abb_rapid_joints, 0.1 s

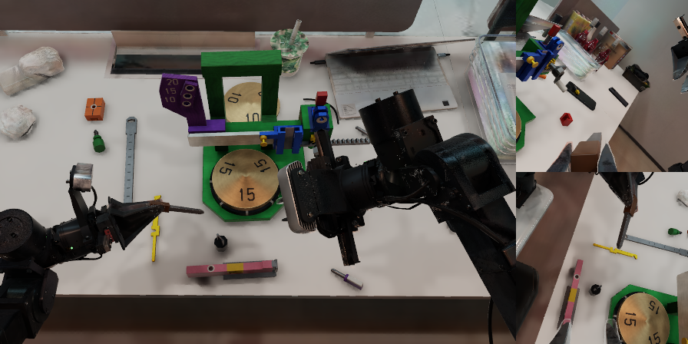R joints 31 95 109 -75 -42 -72, 253 -24 329, -5 76 -65, 92 29 26, 20. L joints 8 57 22 37 67 -43, 266 175 254, 50 -86 1, -63 -36 69, 14. Camera 17 -5 862, 48 4 -88, 11 -99 1
T_ROB_R: MoveAbsJ [30.7,94.5,108.8,-75.3,-42.0,-72.0], vmax, fine, tool0;
T_ROB_R: g_MoveTo 20.4;
T_ROB_L: MoveAbsJ [7.5,56.8,21.5,37.2,66.8,-42.7], vmax, fine, tool0;
T_ROB_L: g_MoveTo 14.5;

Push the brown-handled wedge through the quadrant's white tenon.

T_ROB_R: MoveAbsJ [30.8,94.9,109.0,-75.6,-41.6,-72.0], vmax, fine, tool0;
T_ROB_R: g_MoveTo 20.7;
T_ROB_L: MoveAbsJ [14.7,66.5,21.5,49.0,71.2,-63.9], vmax, fine, tool0;
T_ROB_L: g_MoveTo 0.0;
